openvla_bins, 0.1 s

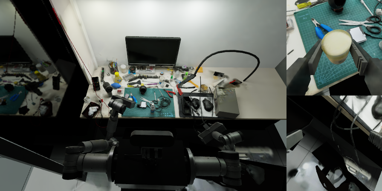R 445 240 1128, 2 0 100, 81 -58 -2, 92. L -105 38 1235, 28 -3 96, 91 34 -26, 35. Camera 1200, -1 -57 -82

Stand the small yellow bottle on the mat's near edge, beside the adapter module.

128 128 128 128 128 128 255 139 135 136 130 130 133 0
